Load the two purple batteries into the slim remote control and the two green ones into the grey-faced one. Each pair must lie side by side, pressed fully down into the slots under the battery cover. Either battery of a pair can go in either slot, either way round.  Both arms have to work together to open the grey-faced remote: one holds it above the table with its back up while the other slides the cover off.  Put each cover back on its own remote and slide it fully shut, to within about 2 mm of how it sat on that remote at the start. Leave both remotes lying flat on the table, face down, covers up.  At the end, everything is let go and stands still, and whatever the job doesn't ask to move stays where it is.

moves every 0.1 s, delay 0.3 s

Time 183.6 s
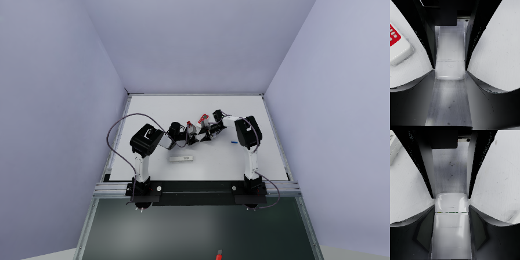C559 R510736383410536476474499596050 L510732384591529528529503404048

R496499498 L508499499
R496499498 L508499499
R496499499 L508499499
R496499499 L508499499
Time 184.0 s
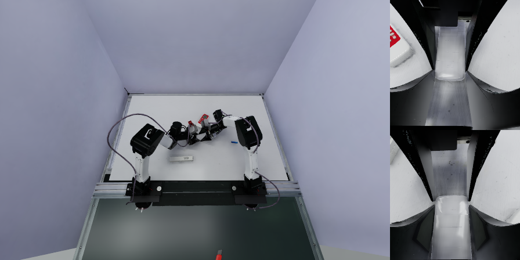C559 R511736384410536476474500597050 L511732385591530529529503404049

R496499499 L508499499
R496499499 L508499499
R496499499 L507499499
R496499499 L507499499
R496499499 L507499499
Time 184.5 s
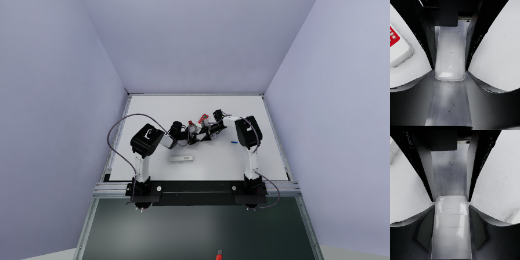C559 R511736384410536476474500597050 L511732385591531529529502404049

R496499499 L507499499
R496499499 L507499499
R496499499 L503499501500500500500
R496499499 L498500503
R496499499500499501533 L498500502500499500526
R496499499500499501533 L498500502500499500526
R497499499500499501531 L498499502500499500521
L499498503
L500497502
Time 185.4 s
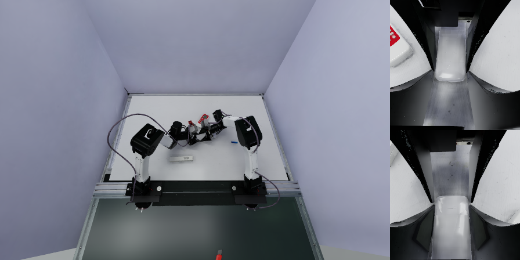C559 R510736383410536476474500596065 L511733385591531528529502404063

L500497501
L500497501
R500494502 L500492501
R500489501 L500488501
R500481501 L500480501
R500473502 L500472501
R501462504 L499461501
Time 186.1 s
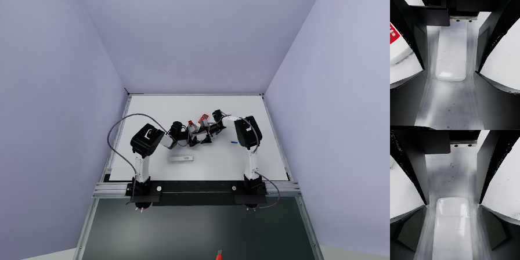C559 R510736383410536475473500596082 L511733385590532529530501405074

R503453506503501502500 L500452502
R509447508504501502500 L497446501
R515445508504501502500 L493444498
R520460509503501501500 L489459496
